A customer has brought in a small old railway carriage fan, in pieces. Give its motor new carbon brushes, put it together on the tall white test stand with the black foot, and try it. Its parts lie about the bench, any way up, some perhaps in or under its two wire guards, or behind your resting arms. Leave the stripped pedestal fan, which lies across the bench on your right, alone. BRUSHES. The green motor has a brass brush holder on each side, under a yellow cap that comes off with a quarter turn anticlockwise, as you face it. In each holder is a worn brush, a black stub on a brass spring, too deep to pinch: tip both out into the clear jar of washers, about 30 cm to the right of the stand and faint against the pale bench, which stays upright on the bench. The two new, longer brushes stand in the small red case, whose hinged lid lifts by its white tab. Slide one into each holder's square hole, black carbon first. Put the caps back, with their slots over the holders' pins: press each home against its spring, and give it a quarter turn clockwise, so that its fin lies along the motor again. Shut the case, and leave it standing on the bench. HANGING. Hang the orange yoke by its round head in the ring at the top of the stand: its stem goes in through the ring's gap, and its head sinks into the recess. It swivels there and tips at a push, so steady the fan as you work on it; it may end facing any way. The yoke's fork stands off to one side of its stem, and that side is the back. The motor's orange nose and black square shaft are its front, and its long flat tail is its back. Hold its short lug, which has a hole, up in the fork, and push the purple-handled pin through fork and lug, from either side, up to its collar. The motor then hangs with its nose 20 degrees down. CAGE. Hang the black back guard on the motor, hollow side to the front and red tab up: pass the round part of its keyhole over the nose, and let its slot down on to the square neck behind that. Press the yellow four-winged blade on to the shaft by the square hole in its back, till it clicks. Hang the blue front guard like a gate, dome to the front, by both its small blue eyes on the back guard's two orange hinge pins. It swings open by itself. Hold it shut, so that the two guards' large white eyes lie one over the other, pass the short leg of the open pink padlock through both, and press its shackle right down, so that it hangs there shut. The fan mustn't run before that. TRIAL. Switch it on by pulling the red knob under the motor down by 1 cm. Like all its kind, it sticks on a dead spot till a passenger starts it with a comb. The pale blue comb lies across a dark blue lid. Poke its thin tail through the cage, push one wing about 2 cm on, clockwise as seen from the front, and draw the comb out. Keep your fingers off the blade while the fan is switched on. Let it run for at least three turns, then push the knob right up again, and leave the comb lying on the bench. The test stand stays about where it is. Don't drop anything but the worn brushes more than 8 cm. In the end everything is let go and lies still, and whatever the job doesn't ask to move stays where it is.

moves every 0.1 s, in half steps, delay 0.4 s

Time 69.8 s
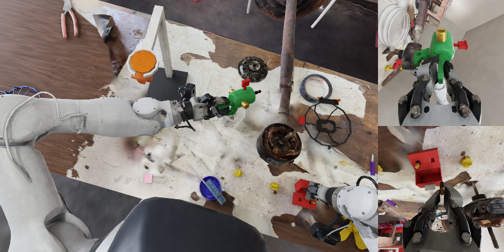C574 R599682245498599514408493540007e591574172 L534658313597508522496412546008e408608283

R499452533513518503494 L491500519521490501493
R496454532513520503494 L492502517515492500493
R492446539514528505494 L492498517518492499493e499510502
R496460530511518503494 L493500512513494501493e492516502
R494460531511520503494 L495502505517496508493
